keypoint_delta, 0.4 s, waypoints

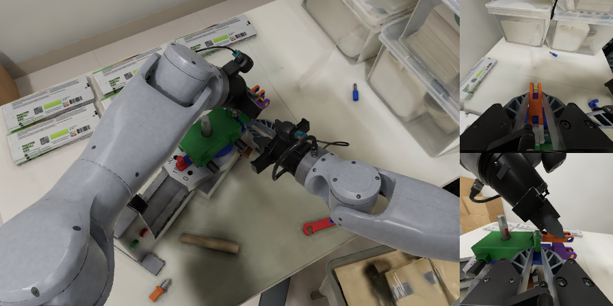R 41 667 408, -65 26 72, 74 0 67, 12. L 43 664 474, 49 74 46, 68 0 -73, 22. Camera 809, 0 89 46, 100 0 0

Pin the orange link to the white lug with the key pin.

R496500505509500507492500491 L501500499486500516515500485
